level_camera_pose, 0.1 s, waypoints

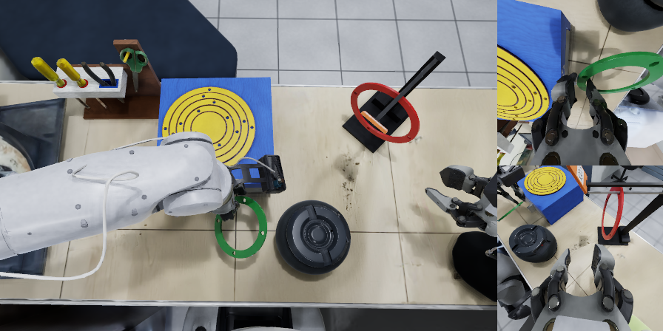R 342 522 116, -62 50 61, 70 0 72, 41. L -33 628 101, 19 98 2, 19 -1 -98, 15. Camera 753, 0 96 28, 100 0 0
R585631279438550561570500572041 L492657275519598502519499402015

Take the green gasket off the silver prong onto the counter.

R585631279438550561570500572040 L471677256469595506483501401000
